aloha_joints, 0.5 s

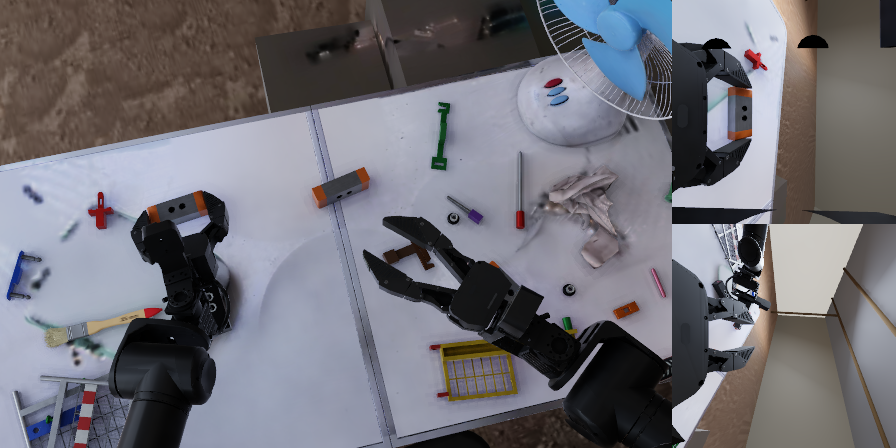R joints 30 -41 11 -120 -22 -16 9, 405 -129 231, 78 62 -2, 62 -78 8, 46. L joints -24 16 -39 -66 38 8 26, 638 133 19, 88 0 -48, 0 -100 1, 96. Camera 150 21 1112, 32 -11 -94, -33 -94 0
[-0.419, 0.286, -0.676, -1.161, 0.661, 0.145, 0.460, 0.89, 0.526, -0.719, 0.195, -2.091, -0.383, -0.284, 0.161, 0.43]

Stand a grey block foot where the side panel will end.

[-0.427, 0.295, -0.698, -1.155, 0.674, 0.134, 0.465, 1.00, 0.526, -0.719, 0.195, -2.091, -0.383, -0.284, 0.161, 0.44]
